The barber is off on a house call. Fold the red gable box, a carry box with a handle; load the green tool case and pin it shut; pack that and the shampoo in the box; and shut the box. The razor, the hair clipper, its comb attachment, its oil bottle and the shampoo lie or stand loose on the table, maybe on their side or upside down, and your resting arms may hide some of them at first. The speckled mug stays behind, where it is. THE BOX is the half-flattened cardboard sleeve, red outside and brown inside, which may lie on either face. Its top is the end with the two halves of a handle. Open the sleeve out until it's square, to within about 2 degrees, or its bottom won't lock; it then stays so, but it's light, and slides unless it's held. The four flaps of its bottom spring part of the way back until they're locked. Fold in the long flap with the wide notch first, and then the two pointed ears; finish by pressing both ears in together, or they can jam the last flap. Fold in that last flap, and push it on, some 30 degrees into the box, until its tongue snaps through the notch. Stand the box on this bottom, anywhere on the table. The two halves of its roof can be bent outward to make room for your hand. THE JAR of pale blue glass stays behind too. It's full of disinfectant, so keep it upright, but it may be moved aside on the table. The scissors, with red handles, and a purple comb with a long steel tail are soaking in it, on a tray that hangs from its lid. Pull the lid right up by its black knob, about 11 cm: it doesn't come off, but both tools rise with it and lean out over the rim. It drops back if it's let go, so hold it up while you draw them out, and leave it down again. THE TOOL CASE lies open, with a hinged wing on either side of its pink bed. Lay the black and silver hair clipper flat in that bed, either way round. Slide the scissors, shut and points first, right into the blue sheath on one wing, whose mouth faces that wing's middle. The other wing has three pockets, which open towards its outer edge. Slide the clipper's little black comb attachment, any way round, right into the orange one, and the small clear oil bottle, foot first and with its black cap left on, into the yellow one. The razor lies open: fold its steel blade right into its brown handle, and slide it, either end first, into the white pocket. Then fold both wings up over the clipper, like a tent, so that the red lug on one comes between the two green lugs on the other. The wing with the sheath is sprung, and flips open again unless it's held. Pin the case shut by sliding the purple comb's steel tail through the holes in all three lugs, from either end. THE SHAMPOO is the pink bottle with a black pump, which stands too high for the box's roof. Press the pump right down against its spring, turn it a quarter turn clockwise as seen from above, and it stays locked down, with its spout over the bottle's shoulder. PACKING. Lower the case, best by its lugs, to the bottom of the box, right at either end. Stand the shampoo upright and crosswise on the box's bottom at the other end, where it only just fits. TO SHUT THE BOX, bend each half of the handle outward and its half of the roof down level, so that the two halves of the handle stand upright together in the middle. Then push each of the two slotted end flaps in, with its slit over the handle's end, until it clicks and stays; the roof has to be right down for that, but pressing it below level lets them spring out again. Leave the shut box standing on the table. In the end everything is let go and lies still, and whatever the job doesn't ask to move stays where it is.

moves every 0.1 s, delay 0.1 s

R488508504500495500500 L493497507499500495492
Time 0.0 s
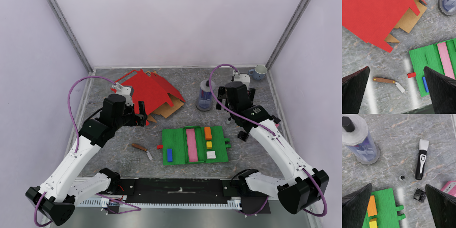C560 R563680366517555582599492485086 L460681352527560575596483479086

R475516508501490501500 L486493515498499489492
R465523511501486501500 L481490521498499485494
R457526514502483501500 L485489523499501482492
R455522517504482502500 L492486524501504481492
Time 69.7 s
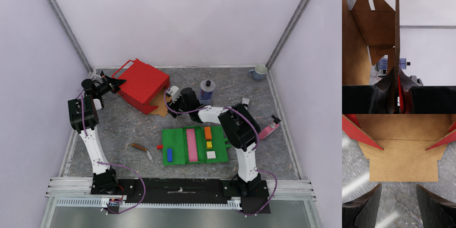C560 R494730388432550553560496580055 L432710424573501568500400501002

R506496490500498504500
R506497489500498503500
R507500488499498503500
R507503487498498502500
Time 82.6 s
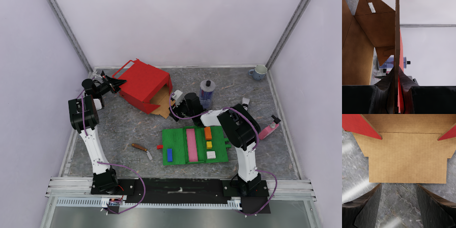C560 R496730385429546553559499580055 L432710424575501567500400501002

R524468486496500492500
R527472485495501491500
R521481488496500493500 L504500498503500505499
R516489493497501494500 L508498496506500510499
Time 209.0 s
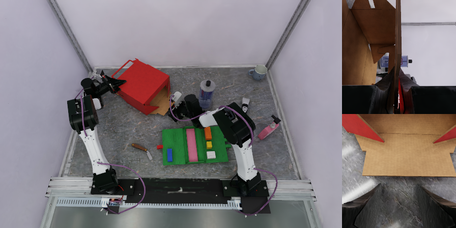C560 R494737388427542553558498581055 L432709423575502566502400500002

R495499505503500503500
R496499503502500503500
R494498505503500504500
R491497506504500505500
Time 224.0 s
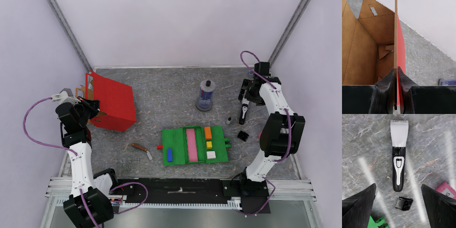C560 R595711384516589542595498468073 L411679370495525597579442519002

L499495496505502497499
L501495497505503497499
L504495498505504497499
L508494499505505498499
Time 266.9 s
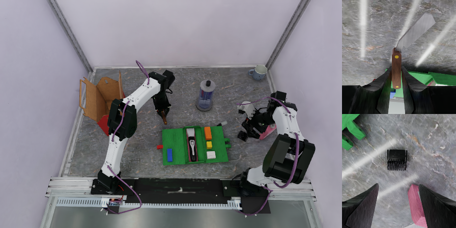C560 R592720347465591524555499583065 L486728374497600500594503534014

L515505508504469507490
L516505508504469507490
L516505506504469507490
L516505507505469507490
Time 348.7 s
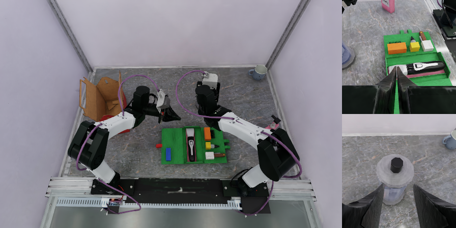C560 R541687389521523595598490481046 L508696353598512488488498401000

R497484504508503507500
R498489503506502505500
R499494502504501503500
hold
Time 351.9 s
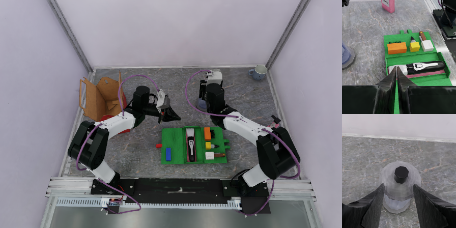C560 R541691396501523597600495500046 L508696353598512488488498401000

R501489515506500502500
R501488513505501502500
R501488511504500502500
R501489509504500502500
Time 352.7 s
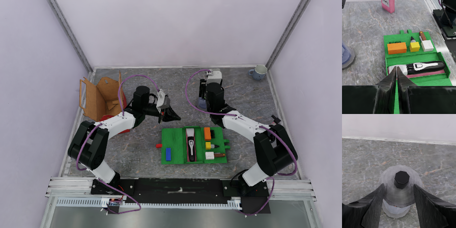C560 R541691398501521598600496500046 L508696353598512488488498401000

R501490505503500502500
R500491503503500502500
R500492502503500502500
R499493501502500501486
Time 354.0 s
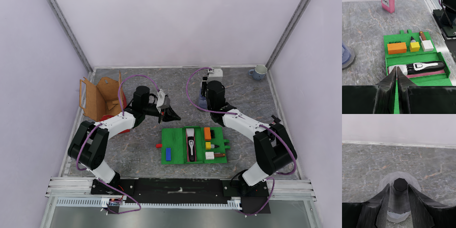C560 R542689400502519598600497498023 L508696353598512488488498401000

R499499499500500500494
R499499499500500500494
R499499499500500500494
R500499499500500500477
hold
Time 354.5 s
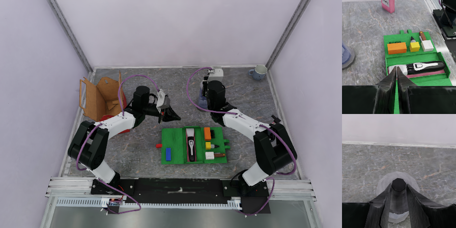C560 R542689400502519598600497498023 L508696353598512488488498401000

hold
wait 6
R499489500500493500490
R499478500501487500490
R498468500501481500490
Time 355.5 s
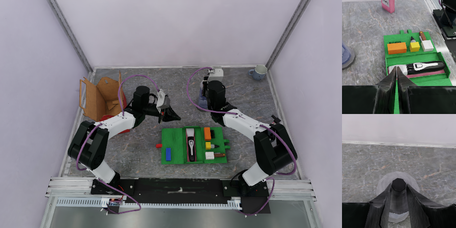C560 R542689400499520598600497501023 L508696353598512488488498401000

R495458500502477500490
R494453501503476501490
R492452501503475501490
R490454500504474501490
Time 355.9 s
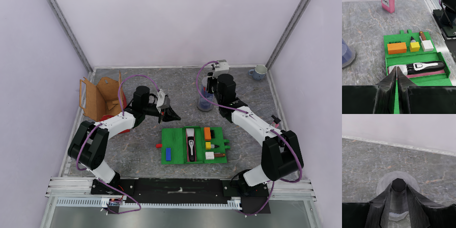C560 R544679400481522596598498520023 L508696353598512488488498401000

R488454499504473501490
R486454498504472502490
R484452496504471502490
R483463496504476502490
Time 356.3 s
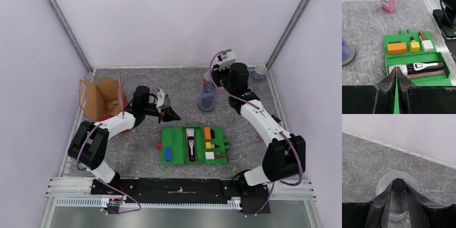C560 R546668401464523590593498538023 L508696353598512488488498401000

R483476496504482503490
R482489497503488503490
R483494498503490503490
R483494499502491503490
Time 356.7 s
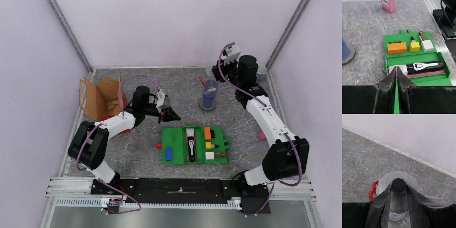C560 R546664400457522588589497545023 L508696353598512488488498401000

R484494499502491503490
R485494499502492503490
R486494500502493504490
R488495500501495504490
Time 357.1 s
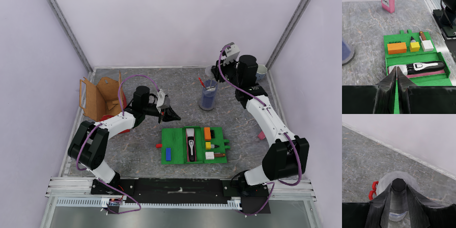C560 R544663400453521586587496548023 L508696353598512488488498401000

R491495500501496503490
R494496500500498503490
R496497499
R498498499
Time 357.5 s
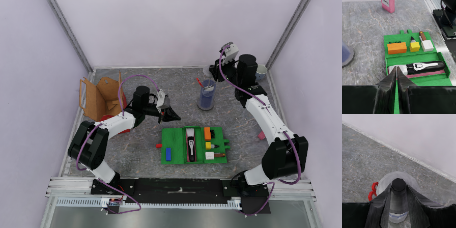C560 R542662400450519584585497552023 L508696353598512488488498401000

hold
hold
hold
hold
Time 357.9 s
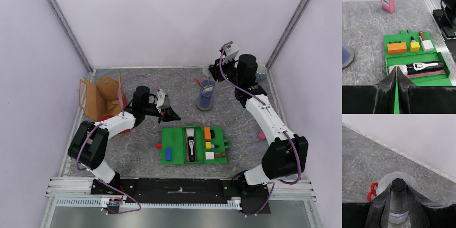C560 R542662400449518584585499552023 L508696353598512488488498401000

hold
R502501500
R502501500
R501501500500495499490
R501501500500488499490
R501501499500482499490
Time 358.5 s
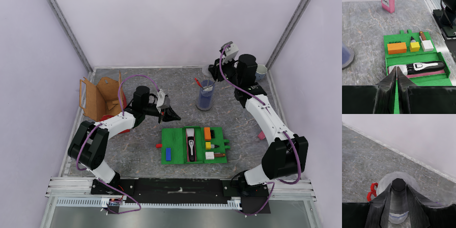C560 R541661400447518583584499554023 L508696353598512488488498401000

R501504499499477499490
R501507497499475498490
R502507496499475497490
R502507495500481497490
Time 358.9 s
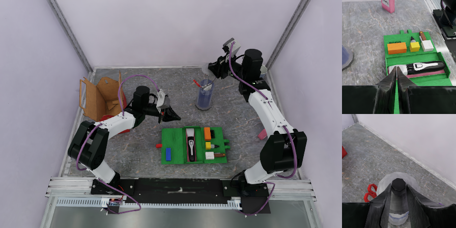C560 R541660401431517571572500570023 L508696353598512488488498401000

R501508494500487497490
R502508492500492498490
R503508494499495498490
R505508496498497498490
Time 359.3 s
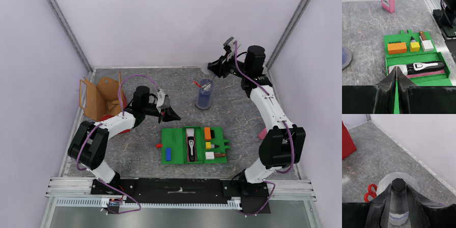C560 R540660401425516564565499576023 L508696353598512488488498401000

R506508497498498498490
R506508498498499498490
R507508499497500498490
R506508500497502498490
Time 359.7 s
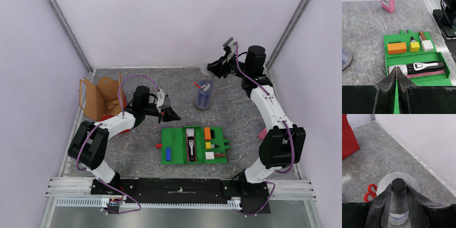C560 R540660399422515561562498579023 L508696353598512488488498401000

R505508501497502498490
R503508501497502499490
R503508501497502499490
R503507501498502499490
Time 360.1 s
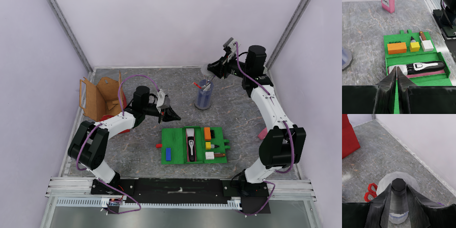C560 R540660399422516561561497579023 L508696353598512488488498401000

R502507501498502499490
R502506501
R502505501
R502505502
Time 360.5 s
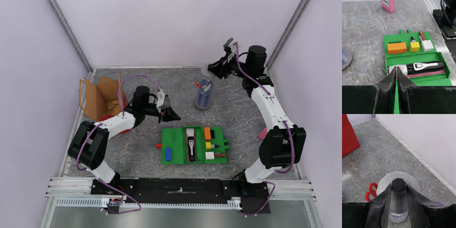C560 R540661399423517561562498579023 L508696353598512488488498401000

R502504502
R501504501
R501503501
R501503501
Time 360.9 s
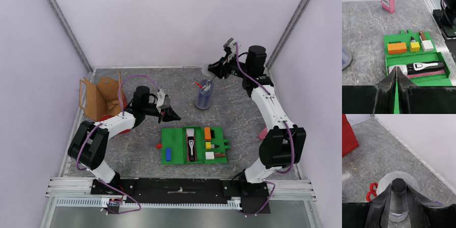C560 R541661399424518562563498578023 L508696353598512488488498401000

R501502501
R500502500
R499502500
hold
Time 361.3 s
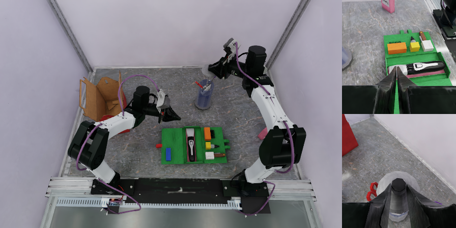C560 R541662400424518562563498577023 L508696353598512488488498401000

hold
hold
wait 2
L512496508501496497519
L525492515501493494519
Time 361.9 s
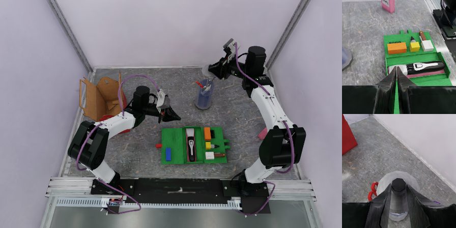C560 R541662400424519563564498577023 L508696353599512488488497401001

L535488522502490492517
L539485529502487490520
L537476537503484487519
L527472536505485487514
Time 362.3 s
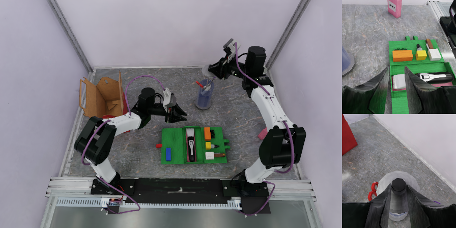C560 R541662400424519563564498577023 L518696358600507496496496400037

L520469540505484486520
L515468543505483485519
L511473535505487487514
L504473538505486487518
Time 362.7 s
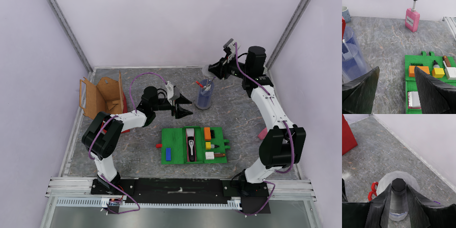C560 R541662400424519563564498577023 L523691369600497509509498400056

L497474538504486487517
L493472541505485486513
L488474540504486487500
L485477535504488489500
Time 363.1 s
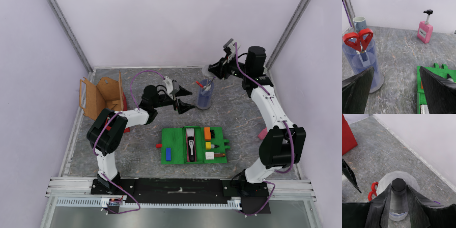C560 R541662400424519563564498577023 L523687377598489519519498402073

L485479529504490490500
L487480523504492491500
L490483519504493493500
L491486517503494494500
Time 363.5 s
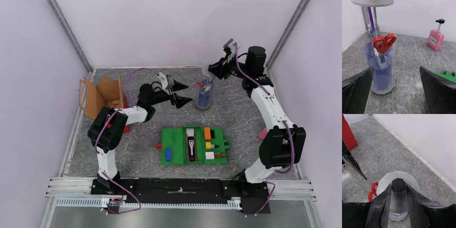C560 R541662400424519563564498577023 L519684383595484525525497403073

L492486516504494494500
L492487516503494494500
L491488516503494494500
L492489515503494495500
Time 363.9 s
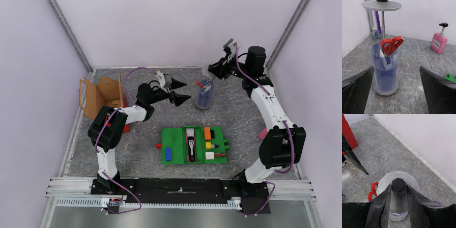C560 R541662400424519562563498577023 L517683386594481527527497404073

L493489513503495495500
L495489511503495496500
L497490509503496496500
L497491508503496497500
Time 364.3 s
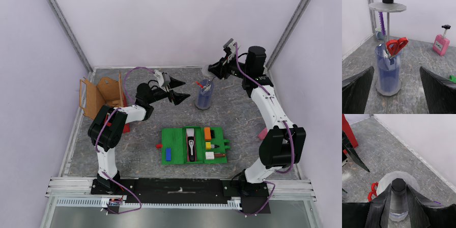C560 R541662400424518562563498578023 L516683387594480529529496404073

L497491508503496497500
L497491508503497497500
L497492507503497497500
L498495505502498498500
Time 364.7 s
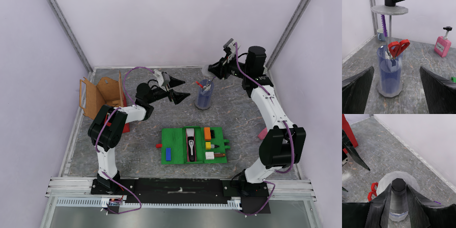C560 R541662400424518562563498578023 L516681388593478530531498405073

L499498503
hold
hold
hold
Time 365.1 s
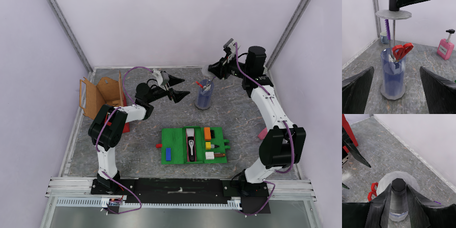C560 R541662399424518562563498578023 L516680389592477531532498405073

hold
L506501496500492499500
L512501492500484499500
L516501489500476498500
L519499483500473499500
L518492491502474499500
